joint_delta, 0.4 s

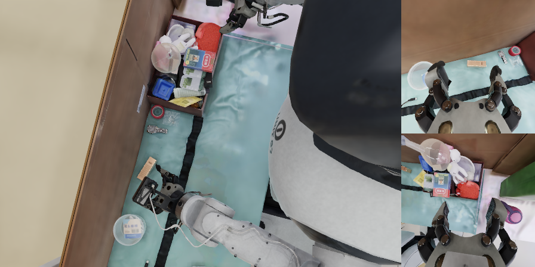R joints -124 -64 122 -141 -49 -4 69, 286 -347 252, 58 10 -81, 14 -99 -2, 91. L joints 107 -87 -77 -108 92 -1 -25, 382 143 134, 80 -20 -56, -24 -97 0, 94. Camera 233 123 1148, 4 -15 -99, -97 -24 0

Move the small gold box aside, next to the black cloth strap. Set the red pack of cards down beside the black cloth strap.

R612589309500408698576498 L440474530608520508543499
